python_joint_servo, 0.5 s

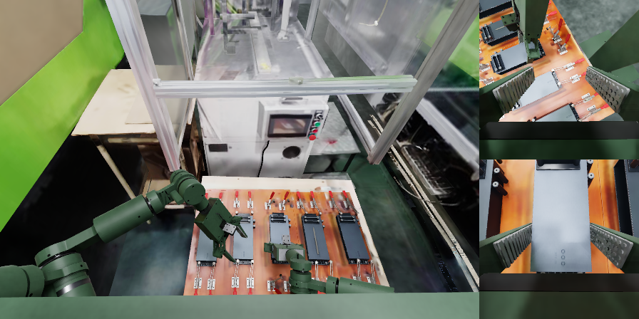R joints 114 -92 8 54 -7 -56 -91, 472 -171 33, 49 -2 -87, -5 -100 0, 81. L joints -115 -100 146 -68 -43 77 65, 401 2 191, -23 -46 -86, -89 45 0, 83. Torso joints 295. Base. Camera 113 4 984, 66 -1 -75, -1 -100 0
right.servo_j([1.988, -1.599, 0.136, 0.947, -0.121, -0.985, -1.595])
right.gripper.move(0.081)
left.servo_j([-2.010, -1.747, 2.541, -1.194, -0.743, 1.340, 1.128])
left.gripper.move(0.083)
torso.move(0.295)
base.move(0.000, 0.000, 0.000)

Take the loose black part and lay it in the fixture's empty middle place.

right.servo_j([1.989, -1.608, 0.128, 0.913, -0.120, -0.961, -1.590])
right.gripper.move(0.085)
left.gripper.move(0.085)
